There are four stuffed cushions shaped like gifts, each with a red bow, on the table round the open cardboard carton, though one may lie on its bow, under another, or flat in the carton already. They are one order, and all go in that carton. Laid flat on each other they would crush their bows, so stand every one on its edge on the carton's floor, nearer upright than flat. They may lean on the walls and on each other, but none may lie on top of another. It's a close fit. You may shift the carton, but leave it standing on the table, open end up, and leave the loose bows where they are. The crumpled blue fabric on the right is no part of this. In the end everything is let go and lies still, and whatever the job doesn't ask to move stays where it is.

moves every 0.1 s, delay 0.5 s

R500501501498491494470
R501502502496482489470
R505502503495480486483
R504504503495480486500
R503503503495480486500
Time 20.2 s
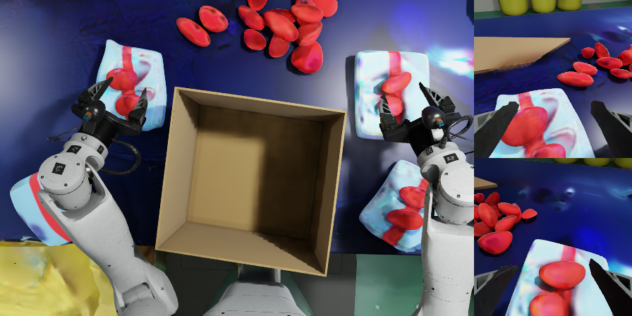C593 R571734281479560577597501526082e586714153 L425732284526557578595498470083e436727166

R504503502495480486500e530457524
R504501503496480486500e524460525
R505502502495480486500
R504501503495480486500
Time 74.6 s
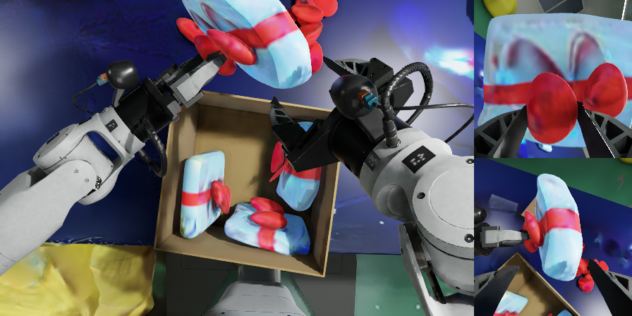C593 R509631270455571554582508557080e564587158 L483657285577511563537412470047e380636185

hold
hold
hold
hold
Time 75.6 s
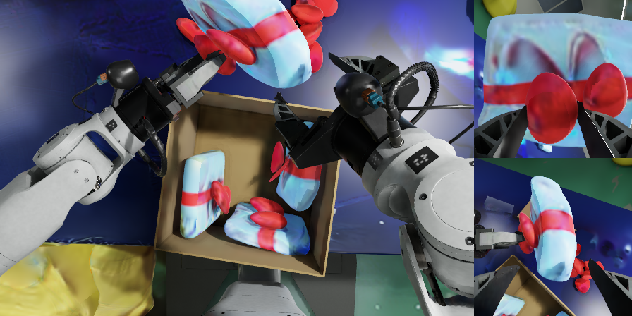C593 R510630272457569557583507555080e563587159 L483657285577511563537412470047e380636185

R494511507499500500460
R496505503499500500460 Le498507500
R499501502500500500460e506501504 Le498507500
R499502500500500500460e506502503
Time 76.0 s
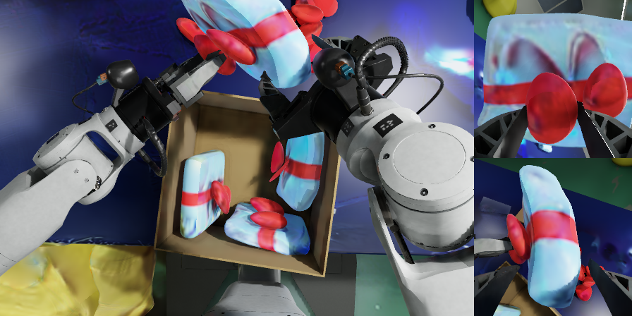C593 R506639279457569557583506555080e560586165 L483657285577511563537412470047e380636185

R500501500500500500460
R500501500500500500460
hold
L500500499500500500520
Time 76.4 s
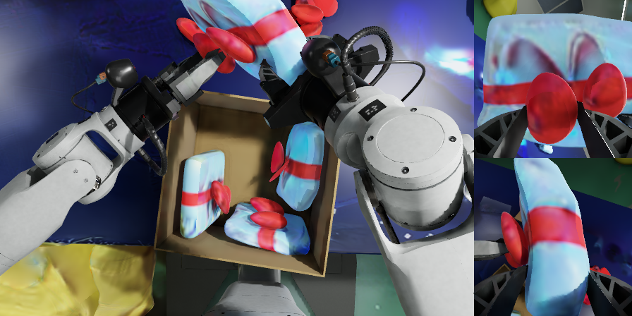C593 R503643282456570557583508555056e558586170 L483657285576511564538412470047e380637185

L500500499500500500520
L499501499500500500516
L495503501
L490503497
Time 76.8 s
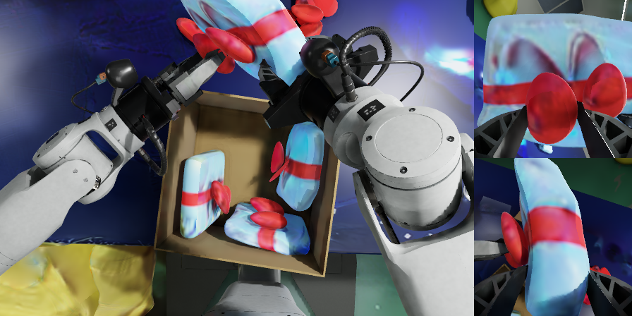C593 R503643282456570557583508555056e559586170 L483657285576511564538412470047e380637185

L485502493
R493501482497493492490 L477498488
R486503463495485484490 L472496484
R482499458496483483490e499499490 L461487483501499499517
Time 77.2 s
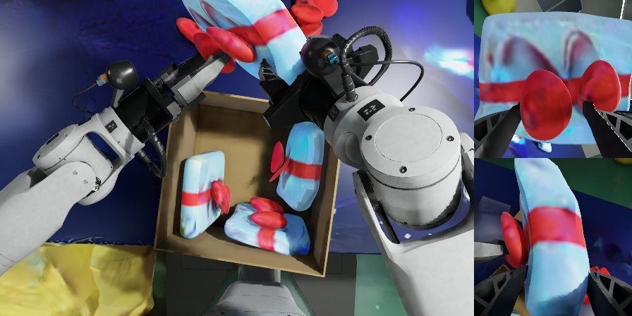C593 R503644282456570557583507555056e559586171 L483657284577511563537412469065e380638184

R482500458495484483490e497499491 L453479483502500498517
R480501456494483483460 L448470487503499497509
R482500458495483482460 L447471489503499498500
R483502460495484483460 L467481496502499498500
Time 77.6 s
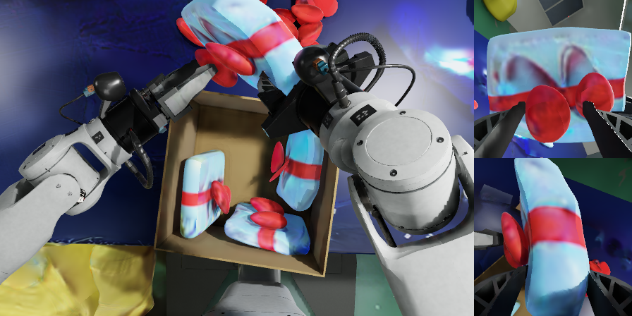C593 R502645276458575551579503561056e559586170 L477657279577512562538413470065e377647176

R483504462495484484490e474497490 L487493503501498498500
R486513474495485485490e467496493 L498501502
R492520486497487484490 L498501502
R495531498497488486490 L498501502
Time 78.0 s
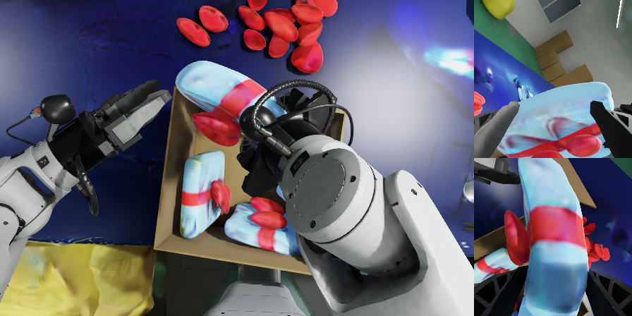C593 R497647260468587537563490577055e558585167 L463652271579512560538413468081e376666163

R495539506496488488490 L498502502
R500549518495490489490e465505527 L499502501
R501555526496491490490e464509534
R504533518498497494490
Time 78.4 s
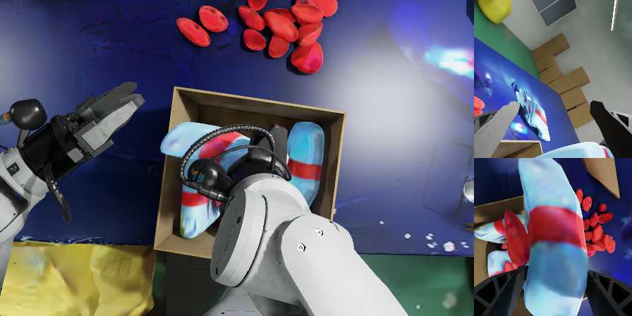C593 R491651244486596524537483591054e548584165 L455647269579509561536413466081e377672161

R501509505
R500498502
hold
hold
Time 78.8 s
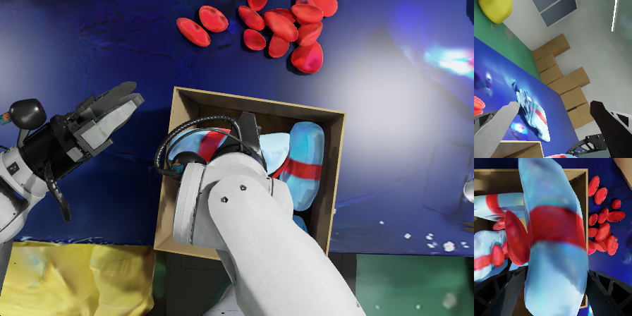C593 R489666247497598519519482597054e538585173 L455647269579509561536413466081e377672161

hold
hold
hold
R494512506499498500490
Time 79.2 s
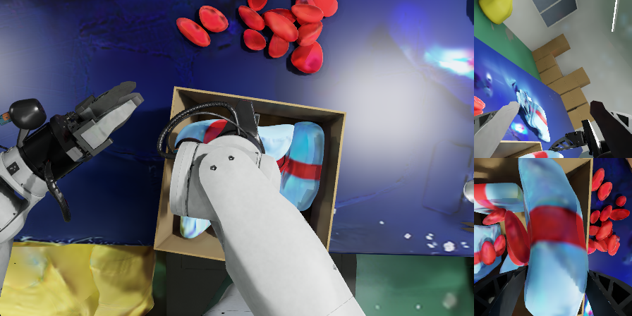C593 R490674251502599517515483597054e533587179 L455647269579509561536413467081e377672161

R488524512499497501490
R490531509
R494531505498499500490
R498532501
R500532499
R501532497e504506517
R501532497e506507520
R499533496
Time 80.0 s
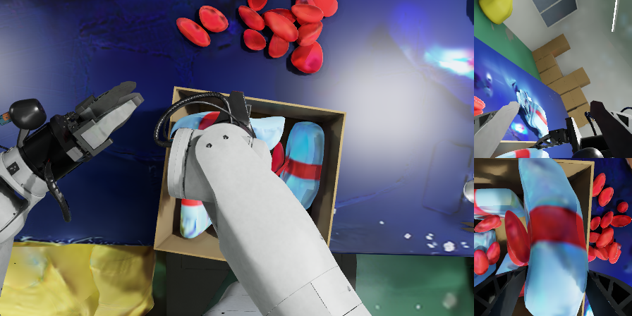C593 R486683255500599516513484598054e531589185 L455647269579509561536413467081e377672161

R500532497
R501533497
R501533497e504512522
R501533497e506514524
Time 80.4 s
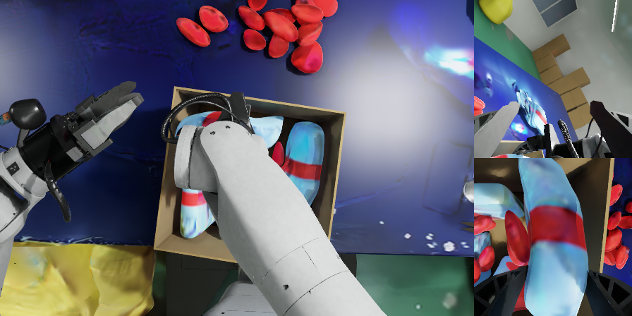C593 R486695256501599516513484598054e530591191 L455647269579509561536413467081e377672161

R499533496
R499531496
R501528497
R501523498500499500504e506514519
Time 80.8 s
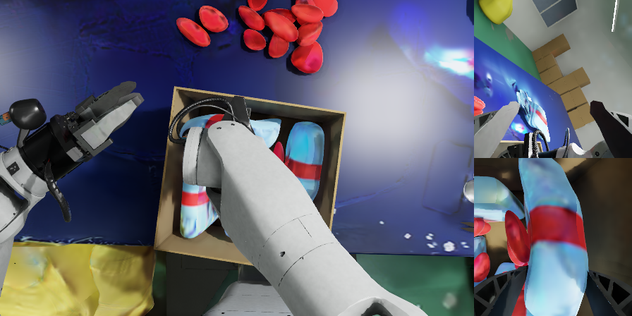C593 R486708256501599516513484598054e529595198 L455647269579509561536413467081e377672161

R501520497e510514519
R499512496
R499505496
R499501498
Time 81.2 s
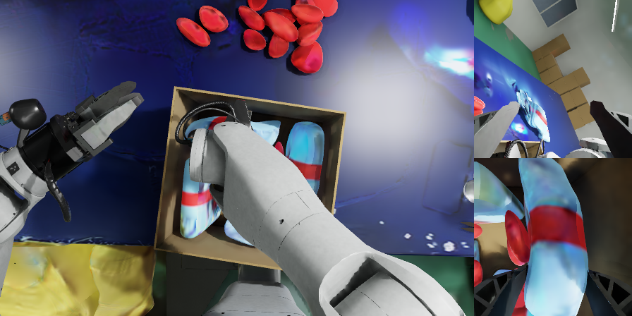C593 R486720255501599516513484598054e529600206 L455647269579509561536413467081e377672161

R499501498
R499501498
R499501498
hold
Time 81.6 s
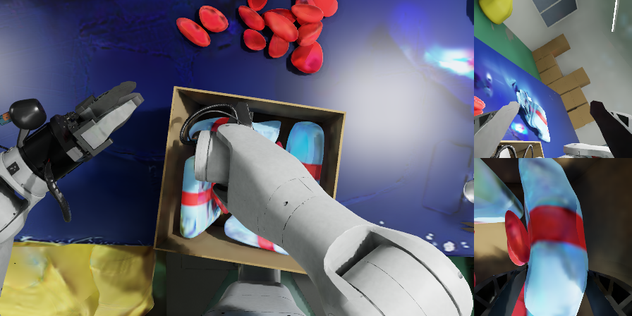C593 R486726255500599516513484598055e531604211 L455647269579509561536413467081e377672161

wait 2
R500500499500500499517
R500500499500500499517
R501494509512500498508
R503488518524500496500e496491488
R504487512524499495491e494493490
R503489507520500495491
R502491507516500496487
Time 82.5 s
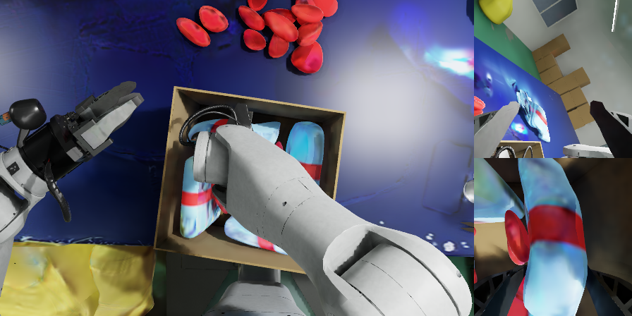C593 R486726255501599516512484598065e531604211 L455647269579509561536413467081e377672161

R501493506512499497491e496502501
R501480498506499498495e513495498
R499467491
R496456487501500501528
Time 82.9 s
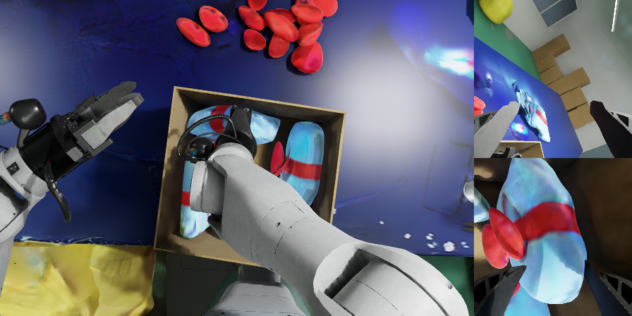C593 R487722261505589544512455589064e529601208 L455647269579509561536413467081e377672161

R496452485501500500529
R495447483500500500517
R494445482
R494443481e515482455
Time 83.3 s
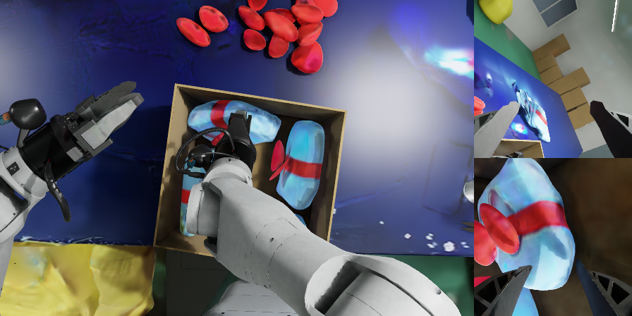C593 R488718262507582556509443582054e528600206 L455647269579509561536413467081e377672161

R494443480500500501500e513484454
R496463492
R497486501
hold
